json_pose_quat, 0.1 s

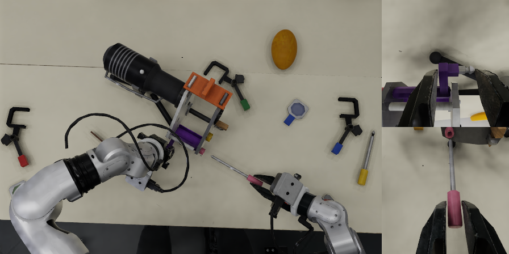R 219 -132 73, 42 77 -49, 88 -48 0, 12. L 297 81 68, 36 -20 -91, 49 87 0, 36. Camera 144 13 840, 25 1 -97, 3 -100 0
{"right": {"position": [0.219, -0.132, 0.073], "rotation": [0.257, -0.741, -0.440, -0.436], "gripper": 0.012}, "left": {"position": [0.297, 0.081, 0.068], "rotation": [0.202, 0.248, 0.946, -0.052], "gripper": 0.036}}

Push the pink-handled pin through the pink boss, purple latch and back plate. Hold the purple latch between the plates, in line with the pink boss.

{"right": {"gripper": 0.000}, "left": {"position": [0.298, 0.081, 0.069], "rotation": [0.205, 0.247, 0.946, -0.049], "gripper": 0.033}}
